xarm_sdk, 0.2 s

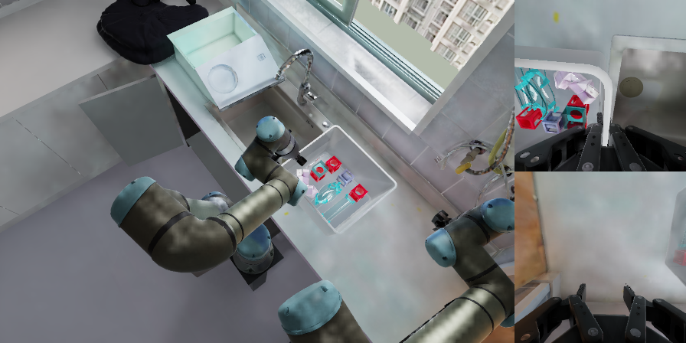R 470 -141 944, 17 0 -99, 0 100 0, 61. L 329 367 842, 41 -9 -91, -4 99 -12, 5. Camera -132 8 1928, 26 34 -91, 80 -60 0
right.set_servo_cartesian([469.7, -140.9, 943.8, -179.8, 9.8, -179.8])
right.set_gripper_position(587)
left.set_servo_cartesian([329.0, 366.8, 842.5, -172.5, 23.6, -174.6])
left.set_gripper_position(46)

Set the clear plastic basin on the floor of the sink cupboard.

right.set_servo_cartesian([469.7, -141.2, 943.9, -179.7, 9.7, -179.8])
right.set_gripper_position(581)
left.set_servo_cartesian([329.8, 366.9, 860.2, -172.5, 23.8, -174.6])
left.set_gripper_position(1)
